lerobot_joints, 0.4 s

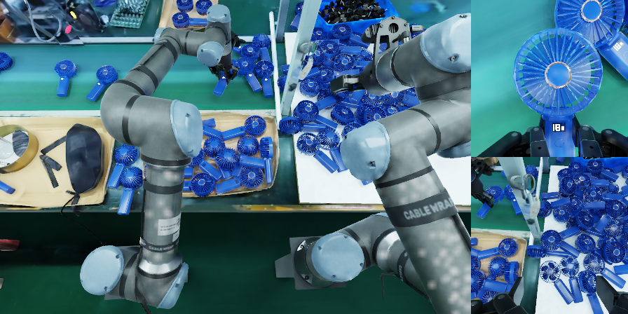R joints -71 -54 -112 -77 82 16, 378 -354 418, 47 2 -88, 2 -100 -1, 87. L joints -104 -139 -58 -73 90 10, 735 -22 66, 0 0 -100, -43 -90 0, 33. Camera -40 -49 948, 42 -1 -91, -5 -100 -2
{"right_j1.pos": -71.1, "right_j2.pos": -54.1, "right_j3.pos": -112.2, "right_j4.pos": -76.6, "right_j5.pos": 82.2, "right_j6.pos": 16.0, "right_grip.pos": 100, "left_j1.pos": -104.4, "left_j2.pos": -139.0, "left_j3.pos": -58.3, "left_j4.pos": -73.0, "left_j5.pos": 90.0, "left_j6.pos": 10.4, "left_grip.pos": 37}

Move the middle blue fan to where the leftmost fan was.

{"right_j1.pos": -71.1, "right_j2.pos": -54.1, "right_j3.pos": -112.2, "right_j4.pos": -76.6, "right_j5.pos": 82.2, "right_j6.pos": 16.0, "right_grip.pos": 100, "left_j1.pos": -104.2, "left_j2.pos": -138.5, "left_j3.pos": -58.2, "left_j4.pos": -73.3, "left_j5.pos": 90.0, "left_j6.pos": 10.5, "left_grip.pos": 0}
